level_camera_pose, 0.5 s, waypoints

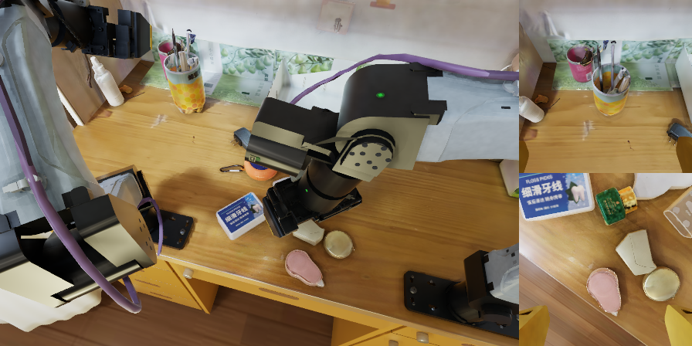R 72 411 217, -10 98 17, 90 2 43, 71. L -233 258 461, 19 55 82, 98 0 -22, 93. Camera 560, 1 82 58, 100 -1 0
R518603304490598517590502543071 L442565365519555582598500478093

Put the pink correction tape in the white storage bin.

R522609293497598521598499521070 L442564365519555582598500478093
